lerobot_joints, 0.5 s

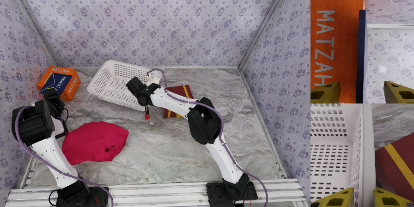R joints 46 136 115 -43 41 54, 462 9 101, 70 -23 -67, -33 -94 -2, 17. L joints 25 122 44 73 10 -90, 467 506 114, 96 28 -8, 7 2 100, 45. Camera -122 35 848, 57 -4 -82, -4 -100 2
{"right_j1.pos": 45.6, "right_j2.pos": 136.1, "right_j3.pos": 115.1, "right_j4.pos": -42.8, "right_j5.pos": 41.5, "right_j6.pos": 54.5, "right_grip.pos": 18, "left_j1.pos": 25.0, "left_j2.pos": 121.5, "left_j3.pos": 44.1, "left_j4.pos": 73.2, "left_j5.pos": 10.3, "left_j6.pos": -90.0, "left_grip.pos": 48}

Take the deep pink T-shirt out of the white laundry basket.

{"right_j1.pos": 45.4, "right_j2.pos": 136.4, "right_j3.pos": 115.9, "right_j4.pos": -44.2, "right_j5.pos": 41.6, "right_j6.pos": 54.9, "right_grip.pos": 12, "left_j1.pos": 24.9, "left_j2.pos": 121.7, "left_j3.pos": 44.1, "left_j4.pos": 72.2, "left_j5.pos": 9.2, "left_j6.pos": -90.0, "left_grip.pos": 47}
